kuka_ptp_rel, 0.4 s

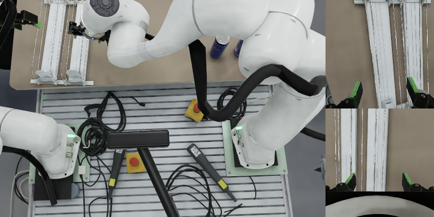R joints 39 19 24 -111 -22 155 84, 340 223 122, 24 39 -89, -3 -91 -40, 80. L joints -13 -32 26 -157 -6 135 19, 392 433 125, 17 -28 -95, -9 -96 27, 80. Camera -142 -24 992, 23 -2 -97, -5 -100 1

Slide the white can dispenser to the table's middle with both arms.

R: PTP_REL {A1 1.17, A2 1.68, A3 -0.45, A4 2.49, A5 0.06, A6 -1.38, A7 1.78}
R: GRIP(80.4)
L: PTP_REL {A1 0.68, A2 0.59, A3 0.78, A4 0.69, A5 0.19, A6 -0.37, A7 0.51}
L: GRIP(80.5)
